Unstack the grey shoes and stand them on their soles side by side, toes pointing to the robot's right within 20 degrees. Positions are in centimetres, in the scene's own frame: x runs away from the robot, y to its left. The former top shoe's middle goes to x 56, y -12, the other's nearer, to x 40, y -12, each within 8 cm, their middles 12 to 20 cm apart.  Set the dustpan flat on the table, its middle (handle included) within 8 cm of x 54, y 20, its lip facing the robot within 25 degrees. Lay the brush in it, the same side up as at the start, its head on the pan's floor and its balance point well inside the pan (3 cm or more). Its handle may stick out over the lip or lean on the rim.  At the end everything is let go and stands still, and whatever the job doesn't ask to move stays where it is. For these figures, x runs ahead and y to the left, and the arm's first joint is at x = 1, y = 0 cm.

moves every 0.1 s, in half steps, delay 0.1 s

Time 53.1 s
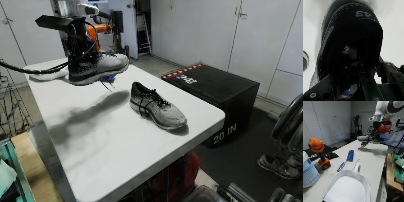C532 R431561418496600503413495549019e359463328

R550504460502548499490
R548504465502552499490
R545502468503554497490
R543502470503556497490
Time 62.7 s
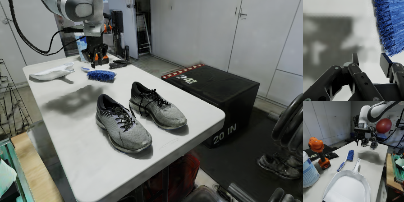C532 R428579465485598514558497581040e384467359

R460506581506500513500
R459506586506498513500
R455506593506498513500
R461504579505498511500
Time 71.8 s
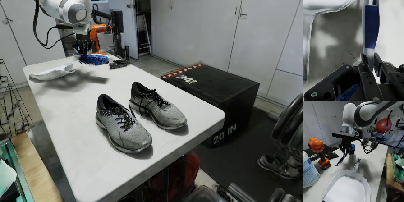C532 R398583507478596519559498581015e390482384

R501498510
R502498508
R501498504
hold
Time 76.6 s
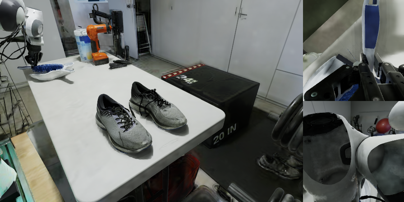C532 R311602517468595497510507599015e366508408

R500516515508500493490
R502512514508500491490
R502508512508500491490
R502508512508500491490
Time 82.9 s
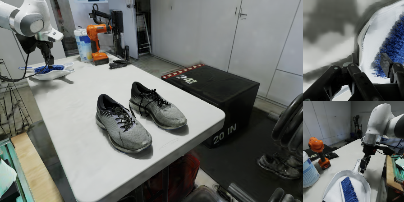C532 R357585484474593526440463571041e374468365

R506482498509490501500
R504482501509490501500
R502482501509490501500
R499482502507490502500
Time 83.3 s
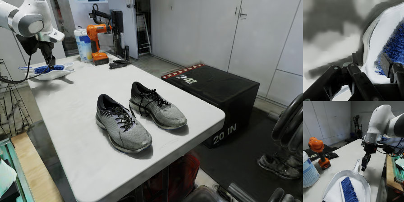C532 R359585482474593527438462569041e373467363

R496482507507492502500
R491482511505494503500
R490482514505494503500
R488482516505494503500
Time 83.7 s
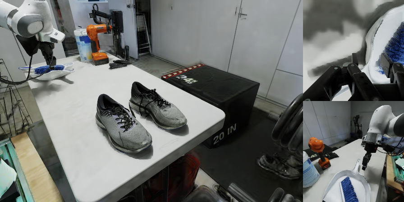C532 R360585481474593528437462568041e372467361

R488482516505494503500
R490484516505496503500
R494488514
R497492511
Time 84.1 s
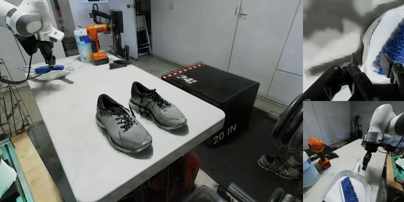C532 R359583481473592529436461566041e372466361

R499496509
R499500504
R497502503
R498504501
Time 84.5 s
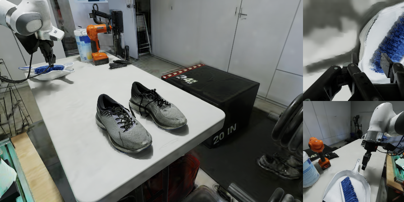C532 R359583482473592530436460565041e372466361

R498504501
R498504501
R498504501
R498504501
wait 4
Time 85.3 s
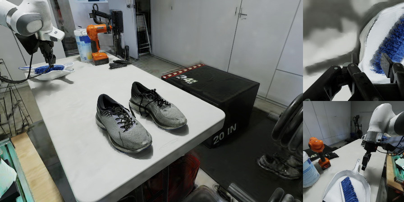C532 R359583483473592529436460565041e373467362

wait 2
R490526509
R482550518497500497500
R478564525
R478570530
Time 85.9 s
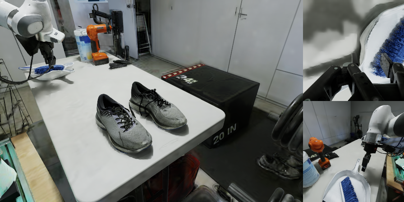C532 R357587483473592528435461565041e375468365

R482564529
R489554526
R492542523
R494532521
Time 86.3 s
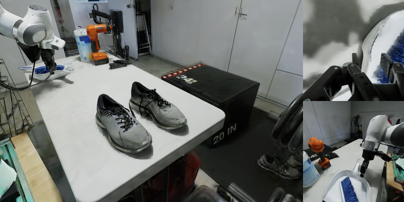C532 R354596486472592527435461565041e378472372

R495526518
R495522516
R496520514
R496520514
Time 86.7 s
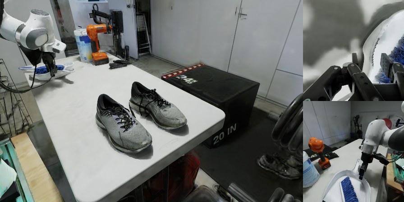C532 R353599487472592527435461565041e380474375

R497520511
R499516511
R500510508
R500506508
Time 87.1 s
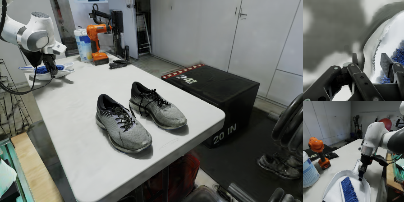C532 R353601488472592527435461565041e380475377

R502504508
R502502506
R502502506
R499502504
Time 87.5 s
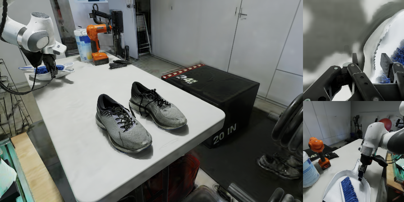C532 R353601489473592528435461565041e380475377

hold
hold
hold
hold
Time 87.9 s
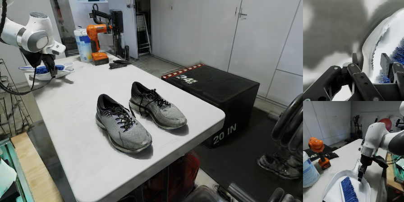C532 R353601489474592528435462566041e380475378

hold
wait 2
R499500498500498500460
R499500498500498500460
R499500498500498500460
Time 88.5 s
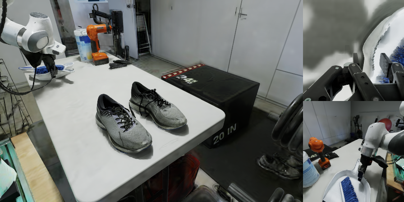C532 R353601489474592528435462566030e380475378

R499500498500500500470
R499500498500500500479
R499500498500500500488
R499500498500500500492
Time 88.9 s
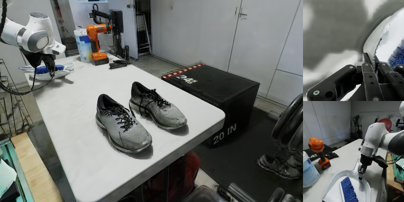C532 R353602489474592528435462566007e380475377

R499500498500500500492
R499500498500500500492
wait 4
R499488498
R499474498
R499456498
R501436498
R503440497
R503448497
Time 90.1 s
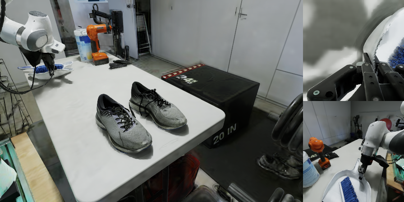C532 R353598489474592529435462565007e379474376

R503462497
R501472496
R501478496
R501478496
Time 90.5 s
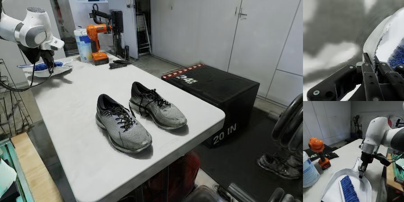C532 R353596489475592528435462565007e378473374

R501478498
R502482499
R500488500
hold
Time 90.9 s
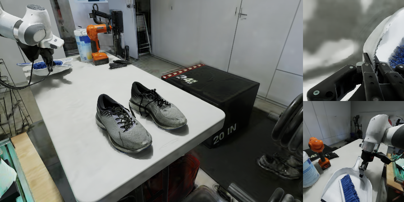C532 R353593489474592528436462566007e378472373

hold
R501506502
R501506502
R501506502
R501506502
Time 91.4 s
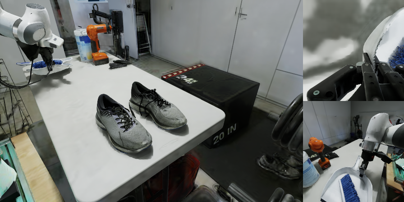C532 R353593488474592528436462566007e377472372

R501506502
R501506502
R501504502
R499504502
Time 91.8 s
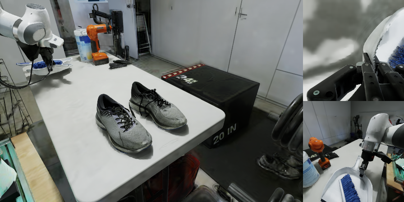C532 R353593488474592528435462566007e377472372

R499502504
R499500504
R499498504
R499498504
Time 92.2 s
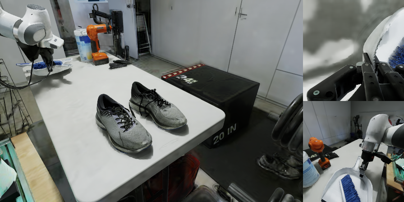C532 R353594488474592528435462566007e378472372

R499498504
R499498504
R528498496500494500492
R557498487500490500492
R583498479500478500492
R593498470498466501492
R574496469496468501492
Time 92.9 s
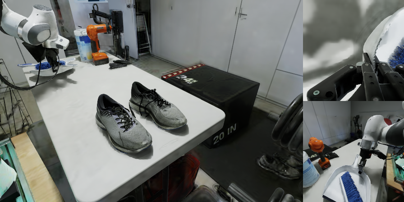C532 R363595487472592527430461560007e380472372

R568492469496462501492
R564490470498458501492
R545490476499464502492
R553490475497462503492
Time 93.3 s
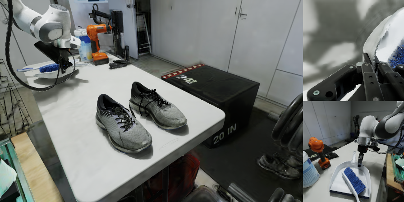C532 R376594483469593521419462545007e385472370

R560494471497458503492
R547496477497466503492
R560500478496462501492
R569502473496458501492
